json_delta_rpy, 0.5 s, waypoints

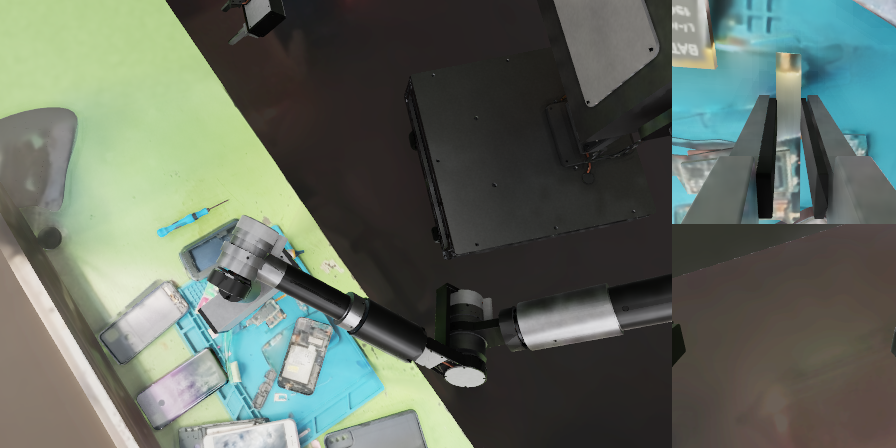R 706 -397 -200, 73 2 -68, 2 -100 -1, 82. L 711 272 31, -1 0 -100, -89 -45 1, 9. Base. Camera 596 332 931, -4 -17 -98, -98 20 0

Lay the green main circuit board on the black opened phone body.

{"right": {"position": {"x": 0.0, "y": -0.1, "z": -0.1}, "rotation": {"roll": 0.0, "pitch": 0.1, "yaw": -0.1}}, "left": {"position": {"x": -34.6, "y": 55.9, "z": 15.6}, "rotation": {"roll": -0.1, "pitch": -0.7, "yaw": 1.1}, "grip": 0.05}, "base": {"forward": 0.0, "left": 0.0, "turn_left": -0.1}}
